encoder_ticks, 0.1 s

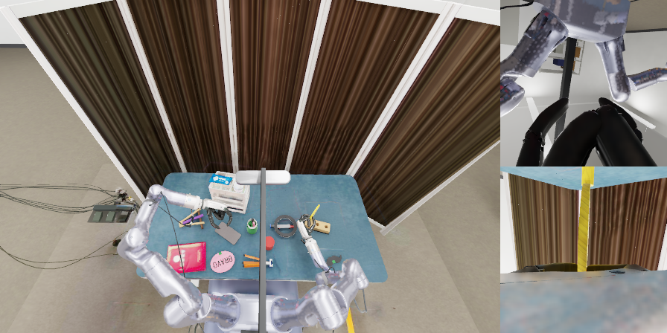R joints 28 -96 3 -67 -85 83 244, 460 -311 183, 75 -65 -13, 65 76 -3, 6, tips -10 100 104, -30 104 136, -31 74 86, -43 74 67, -58 71 57. L joints -58 -46 -28 -58 -13 -84 46, 294 144 407, -87 -45 -18, 48 -86 -17, 31, tips 20 95 118, 44 118 142, 34 77 77, 47 83 63, 62 81 51. Camera -63 18 1289, 62 2 -79, 3 -100 0
2369,958,2087,1281,1086,2990,4827,6,-10,100,104,-30,104,136,-31,74,86,-43,74,67,-58,71,57,1390,1521,1734,1388,1901,1090,2567,31,20,95,118,44,118,142,34,77,77,47,83,63,62,81,51

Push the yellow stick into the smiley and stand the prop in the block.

2368,957,2085,1278,1089,2982,4831,34,-13,97,112,-32,115,141,-31,74,86,-43,74,67,-58,71,57,1390,1521,1734,1388,1901,1090,2567,36,20,95,118,44,117,142,34,77,77,47,83,63,62,81,51
